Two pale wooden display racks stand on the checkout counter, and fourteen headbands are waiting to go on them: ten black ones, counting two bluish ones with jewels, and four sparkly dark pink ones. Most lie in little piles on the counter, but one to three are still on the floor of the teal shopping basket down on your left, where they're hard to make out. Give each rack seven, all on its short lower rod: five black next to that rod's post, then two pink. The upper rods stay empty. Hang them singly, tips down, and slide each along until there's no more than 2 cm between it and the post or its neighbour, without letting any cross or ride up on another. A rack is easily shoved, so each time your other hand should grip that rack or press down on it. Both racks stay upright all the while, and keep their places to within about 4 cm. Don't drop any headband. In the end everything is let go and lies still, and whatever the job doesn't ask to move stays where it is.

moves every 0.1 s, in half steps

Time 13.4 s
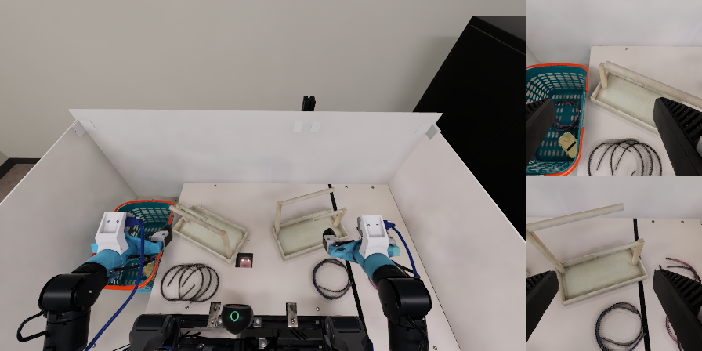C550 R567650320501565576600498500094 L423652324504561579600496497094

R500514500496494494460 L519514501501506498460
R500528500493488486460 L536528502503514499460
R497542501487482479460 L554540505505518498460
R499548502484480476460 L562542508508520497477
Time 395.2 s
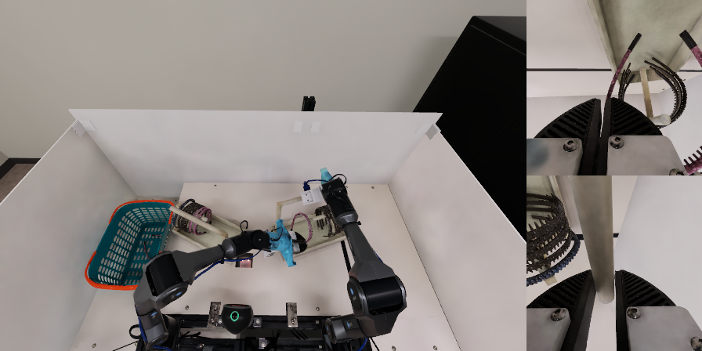C550 R567675378528577557473449582017 L545704335573564523478491597003

L521528524498490499498
L518524520498492499498
L515522517500492500498
L513522516498492499498
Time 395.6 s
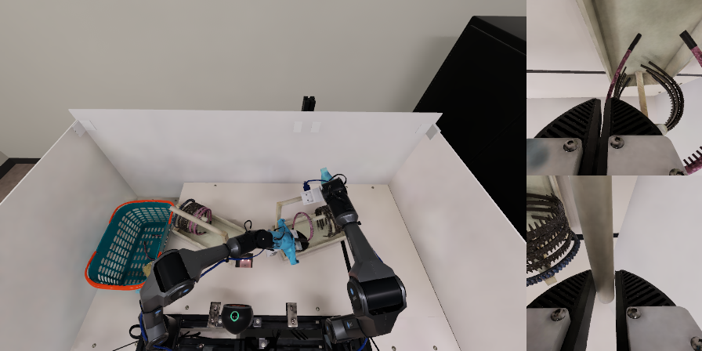C550 R567675378528577557473449582017 L547707337573564524475492596003

L513522516498492499498
L513522516498492499498
L511520515500494500498
L509516510
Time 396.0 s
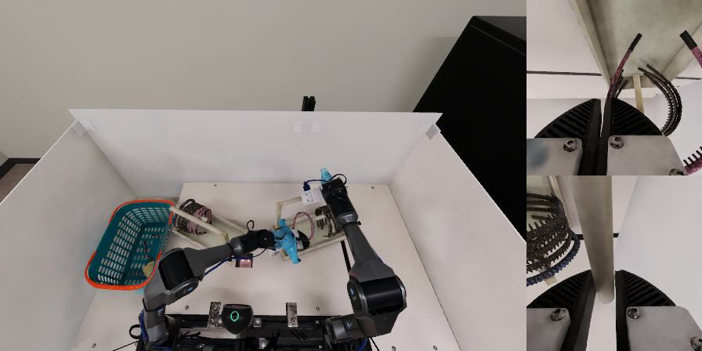C550 R567675378528577557473449582017 L548709339573564525473493596003

L508512507
L506510507
L504510506
L503510503
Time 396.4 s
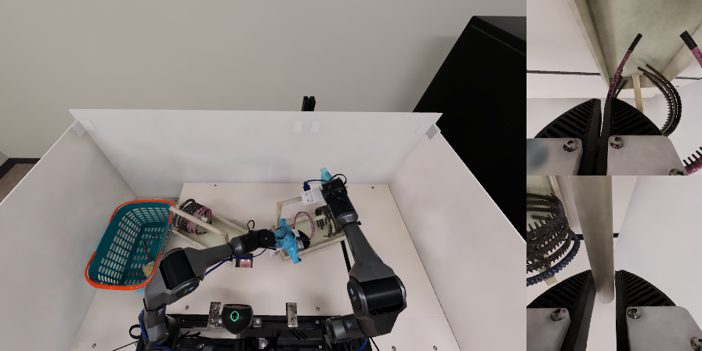C550 R567675378528577557473449582017 L549709339573564525472493596003

L503512503
L503510503
L502506501
hold
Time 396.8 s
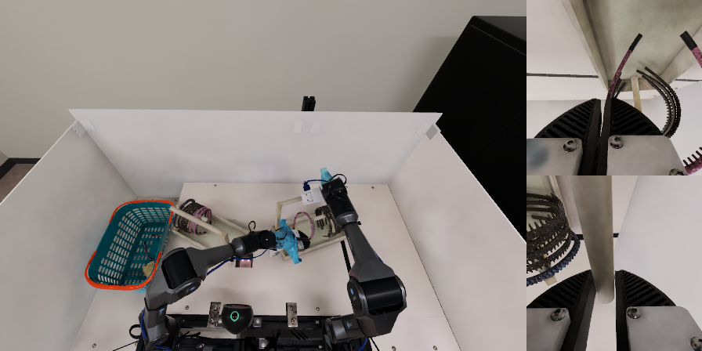C550 R567675378528577557473449582017 L549710340572564526471493596003

hold
hold
hold
L483486484501506503498
L468474467505512504498
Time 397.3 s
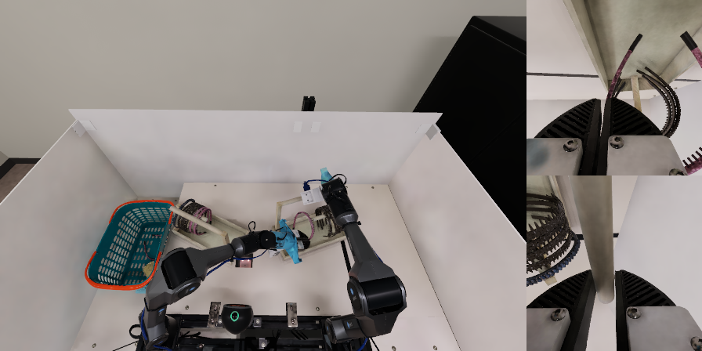C550 R567675378528577557473449582017 L548710339572564526471493596003

L451464450506518507498
L443458438507522509498
L446462441507522509498
L443466444506522511498
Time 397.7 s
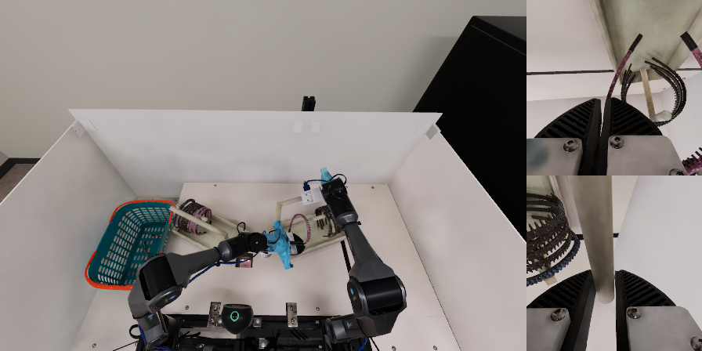C550 R567675378528577557473449582017 L541702331573565522481488597003

L437468442506522511498
L432468440507522514498
L448480457504516510498
L445480460504514510498
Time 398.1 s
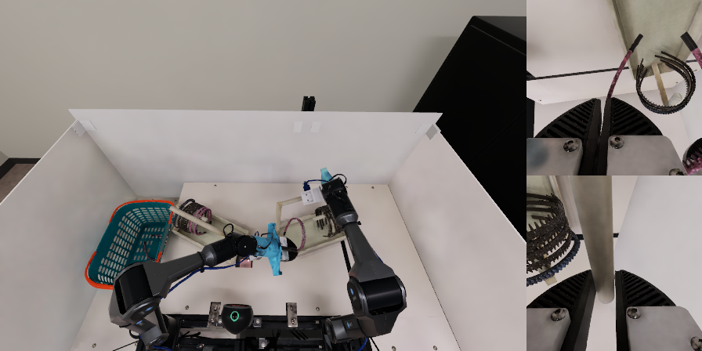C550 R567675378528577557473449582017 L533696324572567518492483598003

L438480457506516511498
L426474448508518512498
L444484462507514509498
L442486463508512512498
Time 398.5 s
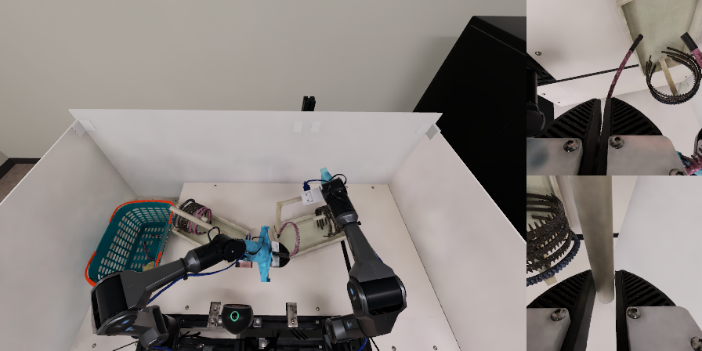C550 R567675378528577557473449582017 L525690317571569515500478598003

L432486461510514513498
L420480452509516515498
L439488464506512511498
L439490464508512512498
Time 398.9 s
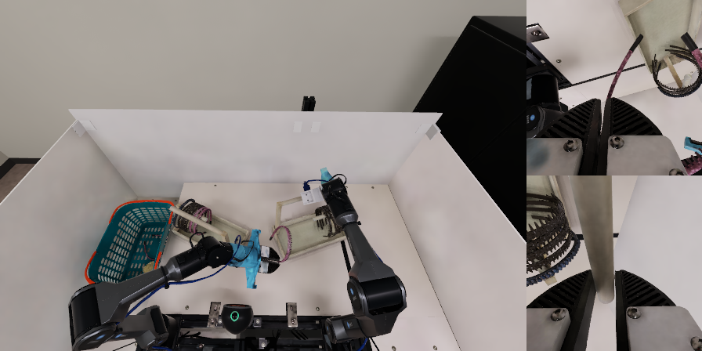C550 R567675378528577557473449582017 L516686311569571514508473596003

L431490463510514513498
L419488456512516513498
L436494465508512512498
L436494467510512513498
